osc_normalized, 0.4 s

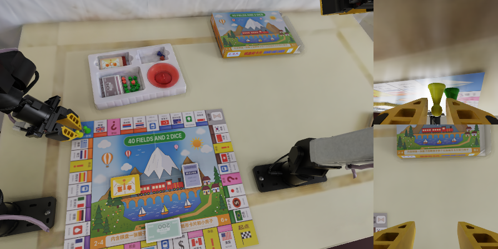R 279 -400 301, 46 -1 -89, -1 -100 1, 37. L 193 211 26, -18 -57 -80, 95 -30 0, 15. Camera -78 6 558, 43 -16 -89, -16 -98 10

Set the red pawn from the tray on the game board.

[0.000, 0.000, 0.000, 0.000, 0.000, 0.000, 0.21, 0.047, 0.087, 0.204, -0.002, -0.023, -0.012, 0.44]
